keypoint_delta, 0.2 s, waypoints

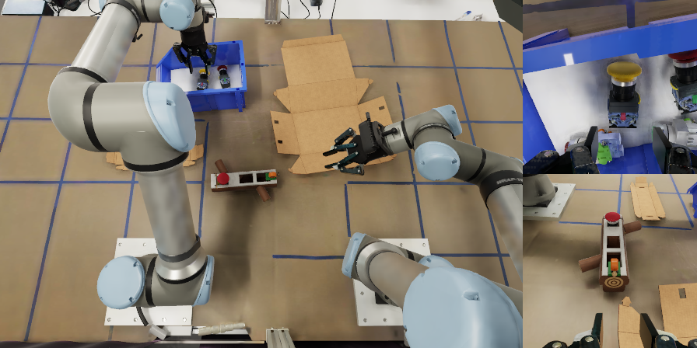R 203 785 300, -76 64 -7, -9 0 100, 36. L -204 843 650, -2 97 -26, 100 0 -7, 52. Camera 959, 1 95 31, 100 -1 0

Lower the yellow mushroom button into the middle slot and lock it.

R500500500500500505500500496 L501536499500500498500500499
